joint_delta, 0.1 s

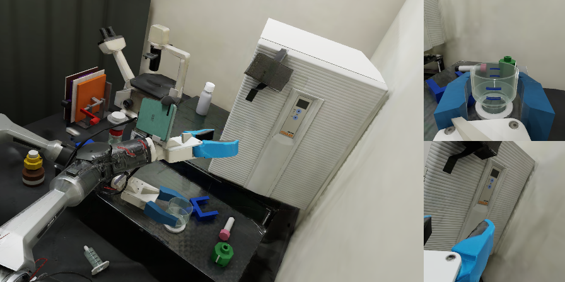R joints 13 53 -49 76 -45 40, 355 -401 425, 86 -50 9, -50 -80 33, 60. L joints -50 132 -103 58 -36 86, 304 -377 200, 11 -99 -2, -99 -11 2, 63. Camera -253 -536 786, 83 21 -51, 40 -87 29

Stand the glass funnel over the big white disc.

R499513512503490525501 L542381659613400416459
